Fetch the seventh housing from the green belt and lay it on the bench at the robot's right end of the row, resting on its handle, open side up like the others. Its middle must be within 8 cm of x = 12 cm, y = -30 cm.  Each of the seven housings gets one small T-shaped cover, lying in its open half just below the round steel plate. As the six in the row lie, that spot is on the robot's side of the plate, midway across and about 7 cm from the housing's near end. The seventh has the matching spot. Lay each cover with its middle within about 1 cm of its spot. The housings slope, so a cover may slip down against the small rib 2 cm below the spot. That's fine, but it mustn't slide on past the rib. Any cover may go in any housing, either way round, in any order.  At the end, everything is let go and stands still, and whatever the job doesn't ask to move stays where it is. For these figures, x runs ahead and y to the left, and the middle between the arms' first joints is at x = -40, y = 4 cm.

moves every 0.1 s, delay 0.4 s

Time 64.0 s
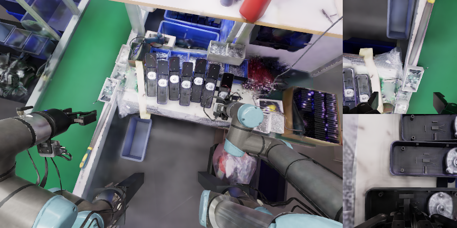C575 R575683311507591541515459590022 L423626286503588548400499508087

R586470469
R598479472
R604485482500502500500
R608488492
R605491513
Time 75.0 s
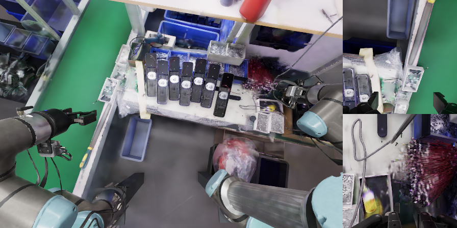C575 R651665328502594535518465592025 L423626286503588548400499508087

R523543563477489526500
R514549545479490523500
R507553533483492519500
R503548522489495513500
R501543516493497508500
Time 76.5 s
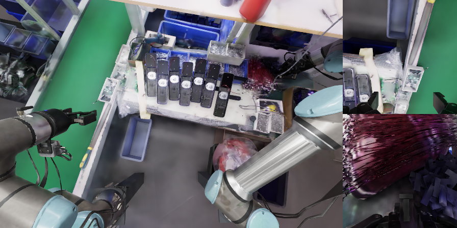C575 R666691362466594503510500600025 L423626286503588548400499508087

hold
hold
hold
R500500500
R500501500
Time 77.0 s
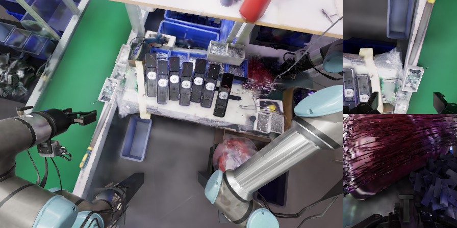C575 R665691362466594503510500600025 L423626286503588548400499508087

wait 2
R500501500500500500475
R500500500500500500475
R501500500500500500475
hold
R500487498500500500485
R500474497500500500491
R498450491506503494491
R497427487512505488491
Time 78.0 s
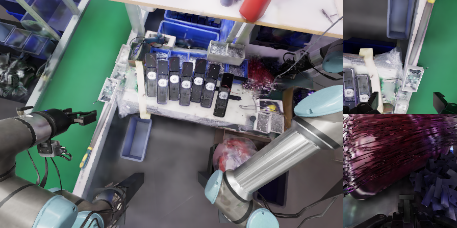C575 R665692362466594503510500600009 L423626286503588548400499508087

R484430464516508483491
R471440443519509480491
R459454423520510478491
R450465409520510478491
R444473402520510478491
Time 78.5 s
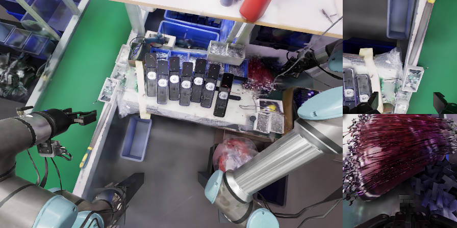C575 R664680360471595509512495599009 L423626286503588548400499508087

R441478399520510478491
R436482400517508482491
R432486401513506485491
R426491405509504490491
R421495409505503494491
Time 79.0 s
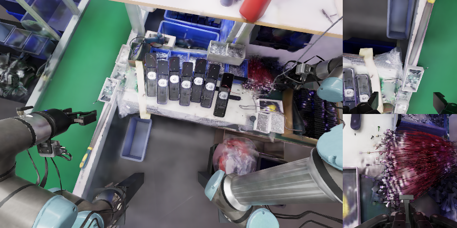C575 R649668333497595532518469593009 L423626286503588548400499508087

R410499429503500499491
R400502447502498503491
R393504478502495507491
R389505502502493509491
R388505522502492511491
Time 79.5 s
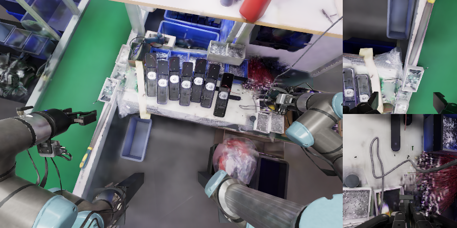C575 R630665308507591540518459589009 L423626286503588548400499508087

R388505535502491512491
R388505542502491512491
R388505547502491513491
R388508548502491513491
R389511549503491513491
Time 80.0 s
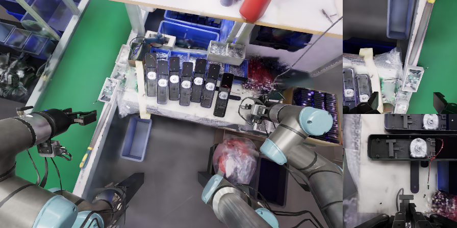C575 R594667307496591542515459590009 L423626286503588548400499508087

R394517547502491512491
R400522544502491512491
R418522536502493510491
R434521529502494508491
R456515520501496505491
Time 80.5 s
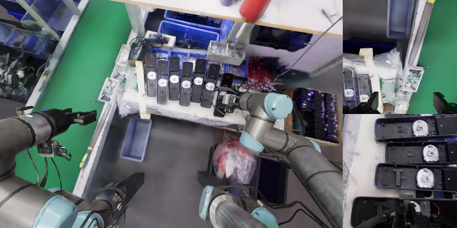C575 R561670321480588543512459590009 L423626286503588548400499508087

R473509512501498503491
R485505507
R493502504
R497500502
R499499502
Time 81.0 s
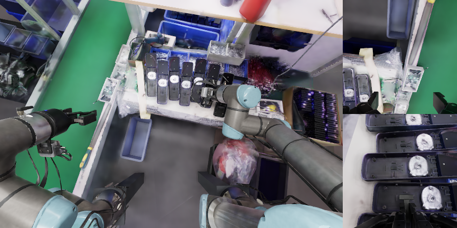C575 R544676329471586543510458590009 L423626286503588548400499508087

hold
hold
hold
hold
hold
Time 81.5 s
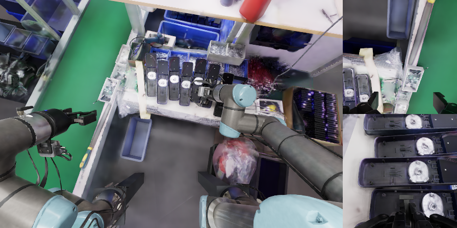C575 R542676330471585543510458590009 L423626286503588548400499508087

hold
R499506501
R497512504
R498516506
R498519507
R499518507
R500516506
R500512505
R500509503
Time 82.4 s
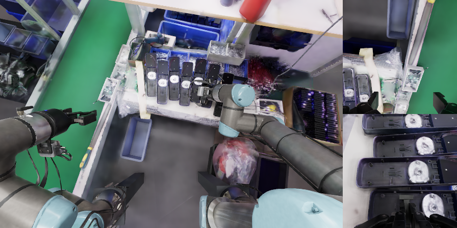C575 R541679331470585543510458590009 L423626286503588548400499508087

R500506502500501500514
R500504501500501500511
R500492496500501500511
R499480491500501500511
R512466481499501498508
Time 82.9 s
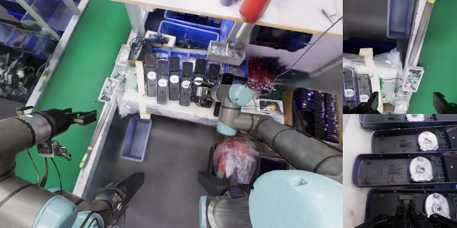C575 R541682332471585543510458590009 L423626286503588548400499508087

R524454472499502497500
R550457465499504494500
R571462461498506492500
R587474457498507490500
R596483455498508489500
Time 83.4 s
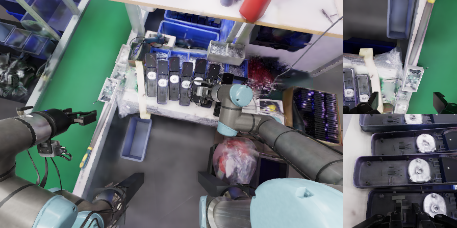C575 R542677330471586543511458590020 L423626286503588548400499508087

R601489453498508488500
R603493453498509488500
R604495452498509488500
R605495452497509488500
R606496454497509488500
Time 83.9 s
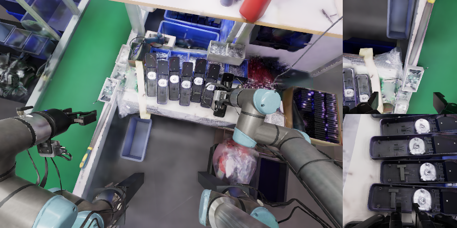C575 R566668319482588544513458590020 L423626286503588548400499508087

R607496457497509487500
R608495470498508489500
R610494483498507490500
R608493504498505493505
R607492522499503495505
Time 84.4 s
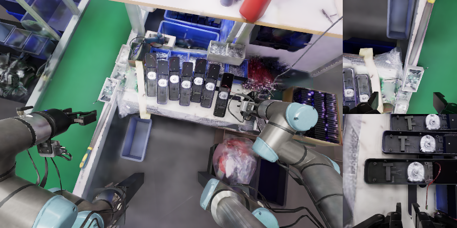C575 R598666305498590543517458589020 L423626286503588548400499508087

R602493539499501497507
R598495551500500499507
R593497561498501502505
R590500567496502504500
R586503573493503507500
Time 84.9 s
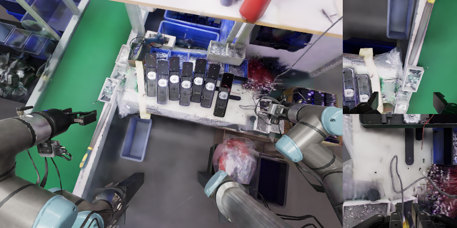C575 R633663306508591541518458589024 L423626286503588548400499508087

R582506576490503509500
R580509578489504511500
R577511580488504512500
R575513581487504513500
R573515582487504513500
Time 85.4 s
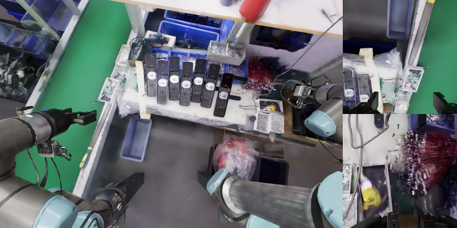C575 R660663327504593536522464591028 L423626286503588548400499508087

R556533572483506517500
R539551561479507521500
R520563545481507519500
R506568533484505516500
R499560521489504511500
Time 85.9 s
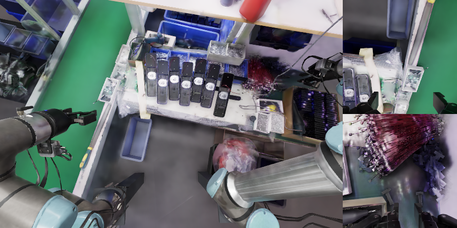C575 R682668351492597523530480593028 L423626286503588548400499508087

R496551514494502506500
R496539508497501503500
R497530505
R498520503
R499513502
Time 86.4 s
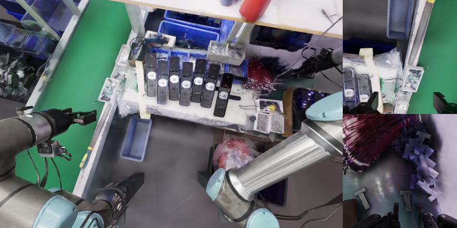C575 R685684361479597510536498593028 L423626286503588548400499508087

R499508501
R498505500
R498503500
R498502499
R499502499
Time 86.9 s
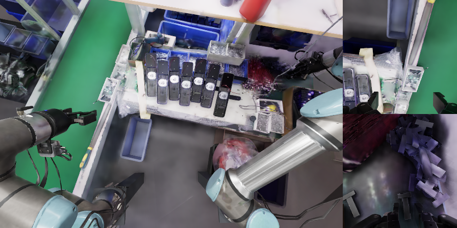C575 R685691362478597509537499593028 L423626286503588548400499508087

hold
hold
hold
hold
hold
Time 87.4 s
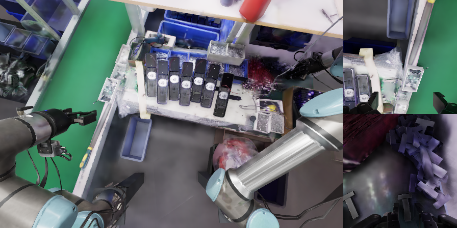C575 R684692362478597509537500593028 L423626286503588548400499508087

R500500500
R500501500
R500501500500500500472
R500501500500500500472
R500500500500500500472
hold
R499487499500500500482
R499475498500500500491
R488453496504499496491
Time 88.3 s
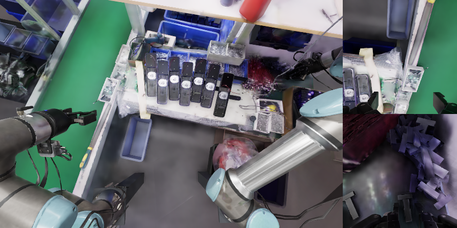C575 R684692362478597509537500593014 L423626286503588548400499508087

R478432495508497491491
R460433477512496487491
R445440460515495485491
R435454441516494484491
R428465427516494483491
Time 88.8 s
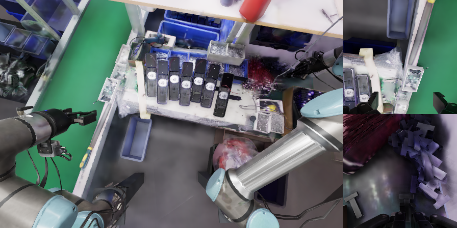C575 R682683361480597511536497593009 L423626286503588548400499508087

R425473419516494483491
R423478414516494483491
R422481412516494484491
R422484411516494484491
R422487411512496488491
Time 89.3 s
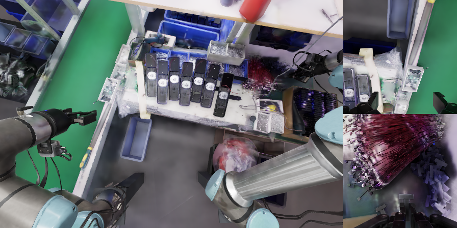C575 R666671347493597524529479593009 L423626286503588548400499508087

R421490411509497491491
R418494415505499495491
R415497419503499497491
R406500436502498500491
R398502453501497502491
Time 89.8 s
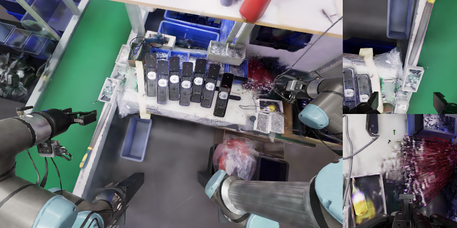C575 R640665318507592539519461590009 L423626286503588548400499508087

R392503478501495504491
R388504498501494505491
R387504513501493506491
R386504522501493507491
R385504527501493507491
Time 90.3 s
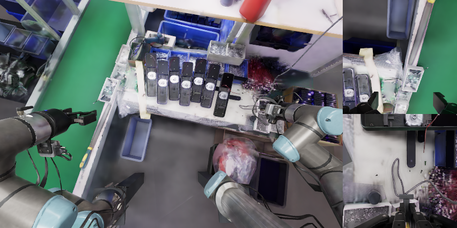C575 R612666301505591541517459590009 L423626286503588548400499508087

R385505530501493507491
R385504532502493507491
R385504533502493507491
R385507534502493507491
R386510535501492508491
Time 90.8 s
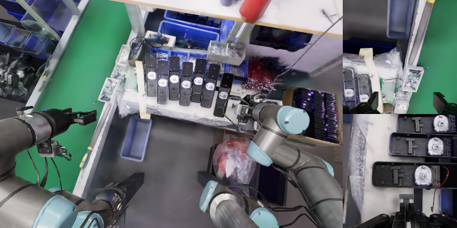C575 R581667306497591542513459590009 L423626286503588548400499508087

R393516535501493507491
R400521535501493507491
R418522530501494506491
R435521525501495505491
R456515517501497503491
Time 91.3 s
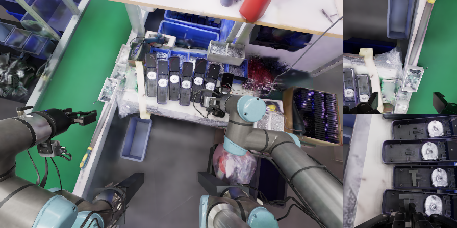C575 R544670317486590542509459591009 L423626286503588548400499508087

R473509511
R485505507
R493502504
R497500503
R499499502
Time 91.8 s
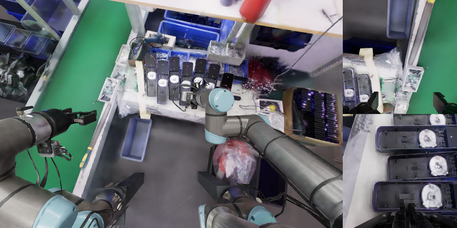C575 R526676324480589542507459591009 L423626286503588548400499508087

hold
hold
hold
hold
hold
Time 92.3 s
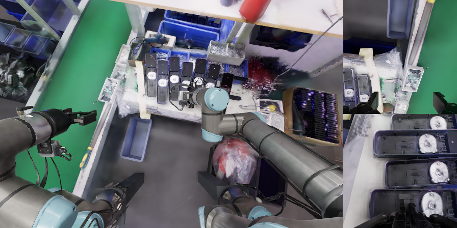C575 R524676325479588542507458591009 L423626286503588548400499508087

R501505501
R501511502
R501516504
R500520506
R500519506
R500517506
R500512505
R500509504
R500506503500499500514
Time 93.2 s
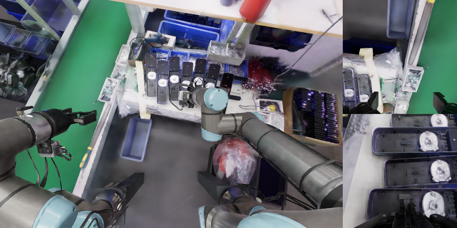C575 R525680326480588542507458591009 L423626286503588548400499508087

R500505502500499500511
R499492496500499500511
R499480490500499500511
R514465480500501499508
R528453471499502498500
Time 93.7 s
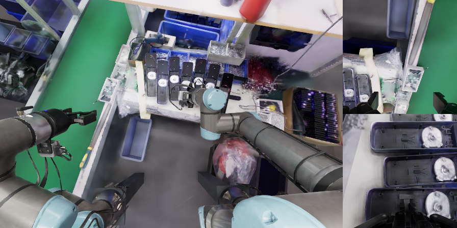C575 R525682327480588542507458591009 L423626286503588548400499508087

R554457466499504496500
R576464463499505495500
R593475463499506494500
R604484464499507493500
R608491465499508493500
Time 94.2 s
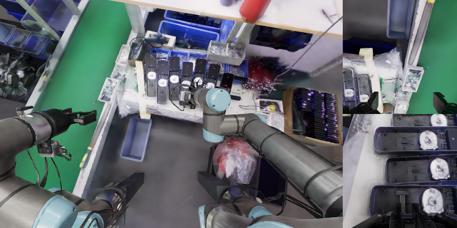C575 R529674323481589542507458591020 L423626286503588548400499508087

R611494466499508493500
R612496466499508493500
R612497466498508493500
R612497466498508493500
R613497466498508493500
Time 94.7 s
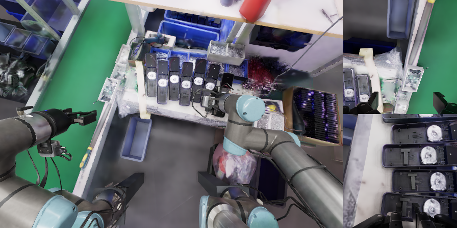C575 R558667312490590543511458590020 L423626286503588548400499508087

R613497470499508493500
R614497474499508493500
R614496490499506494511
R613496505499505495511
R609495527499503497525
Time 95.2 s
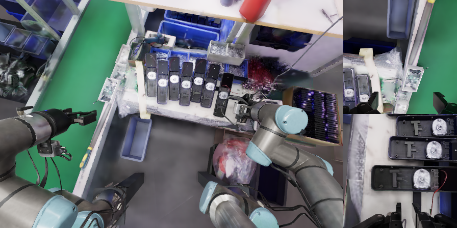C575 R596666302502591542516459590020 L423626286503588548400499508087

R604496544500502498525
R597497558499505500530
R591499568499508502525
R583501572496526507517
R576503573492542511511
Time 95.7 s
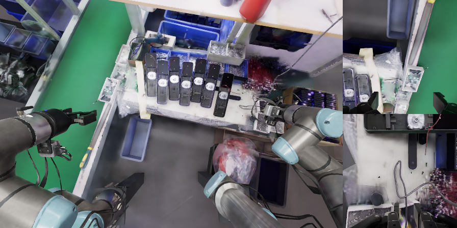C575 R629664305508591541518459589035 L423626286503588548400499508087

R569505574490557515500
R563506575488566517500
R561508571487572518500
R560510568487574518500
R567516555488570517500
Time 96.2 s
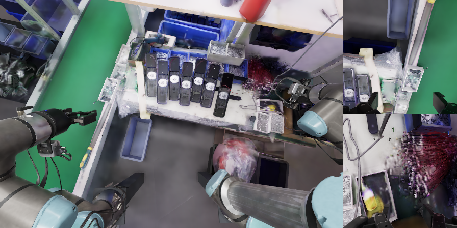C575 R652663324511593535541464584056 L423626286503588548400499508087

R575521543488564516500
R585529521490554513500
R594535501491546512500
R598539486493539510500
R600541477494534509500
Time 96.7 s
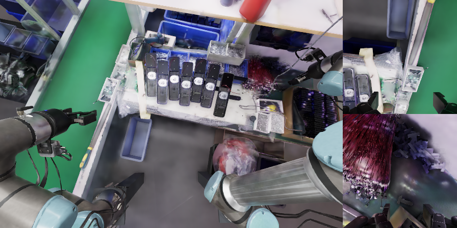C575 R671666344510599513592486536056 L423626286503588548400499508087

R583546475495527507500
R566551476496520505500
R544549480498513504500
R526546485499508502500
R514538490499504501500
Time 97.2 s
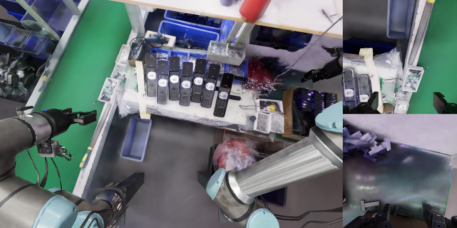C575 R701677342502600502600498491056 L423626286503588548400499508087

R507531495
R502523497
R501516498
R500511499
R500507499
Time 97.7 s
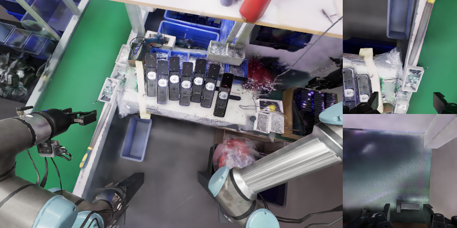C575 R710689338500600500598500482056 L423626286503588548400499508087

R500505499
R499503499
hold
hold
hold
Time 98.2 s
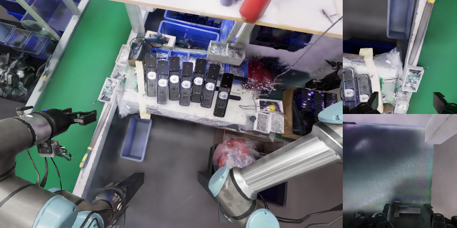C575 R710692337500600500598500482056 L423626286503588548400499508087

R500498501
R500498501
R500498501
R500498501
R501498501
R501498501
R501498501
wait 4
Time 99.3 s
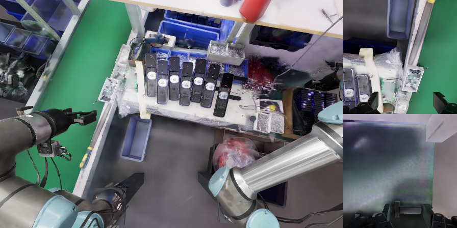C575 R710693337500600499598500482056 L423626286503588548400499508087

R500500500500500500460
R500500500500500500460
R500500500500500500460
hold
R500496510502500500460
R501492520503500500460
R501495528504500500460
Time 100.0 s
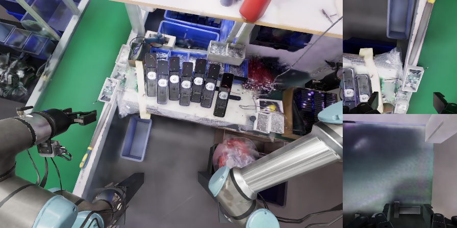C575 R710692337500600500598500482044 L423626286503588548400499508087

R500501532504500500460
R500506525
R499507518
R499507510501500500514
R499506505500500500512
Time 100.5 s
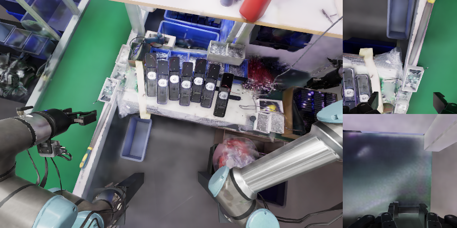C575 R711690343500600503598500482042 L423626286503588548400499508087

R500495502500499500512
R500485501500497500512
R501484500499481500507
R501485500499464500494
R502489500499447499488
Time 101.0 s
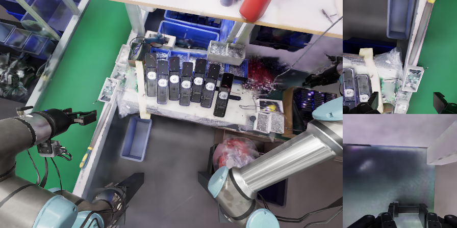C575 R711691346500600504598500482049 L423626286503588548400499508087

R502493500499435499488
R502496499498427499485
R502498499498423499487
R502501498498421499485
R502503499498421499487
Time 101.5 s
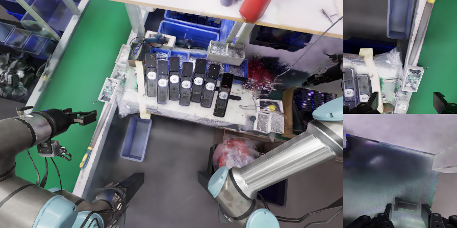C575 R711687346500600503599500514049 L423626286503588548400499508087

R501503499498427499487
R501504499498433499489
R501510499498452499493
R501517499499468500500
R501521499499482500500
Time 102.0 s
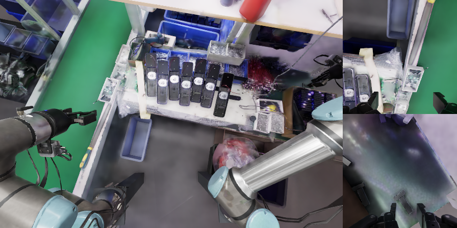C575 R712686346499600501559499581032 L423626286503588548400499508087

R501522500499491500500
R500519499499496500500
R499515499
R499510499
R499507499
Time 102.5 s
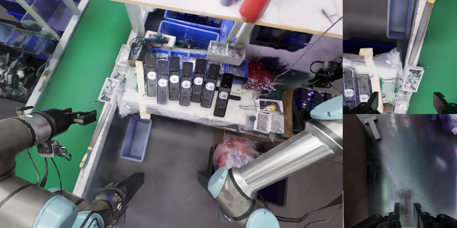C575 R713689347500600500522500598025 L423626286503588548400499508087

R499506499
R499505499
R499504499
R499502499
hold
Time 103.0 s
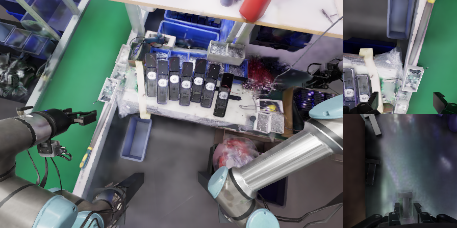C575 R713691347500600500521500598025 L423626286503588548400499508087

hold
hold
hold
hold
hold
